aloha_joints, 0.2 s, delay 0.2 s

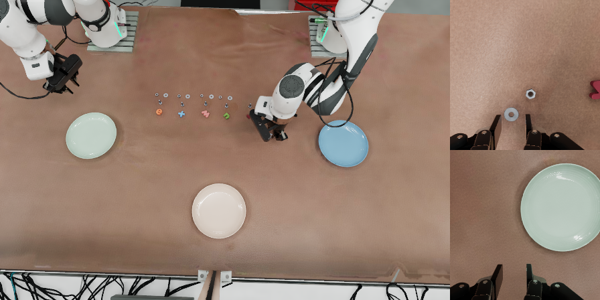R joints 6 -23 -7 -160 -5 139 -59, 361 -530 174, 0 1 -100, 88 -47 0, 32. L joints -16 28 -16 -124 16 149 17, 460 217 28, -1 0 -100, -89 -46 1, 32. Camera 870 25 1033, -31 0 -95, -2 100 1
[-0.280, 0.484, -0.283, -2.172, 0.278, 2.599, 0.296, 0.37, 0.106, -0.404, -0.126, -2.801, -0.079, 2.418, -1.036, 0.36]

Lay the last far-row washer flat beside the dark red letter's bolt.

[-0.299, 0.519, -0.261, -2.156, 0.303, 2.623, 0.277, 0.36, 0.106, -0.404, -0.126, -2.801, -0.079, 2.418, -1.036, 0.36]
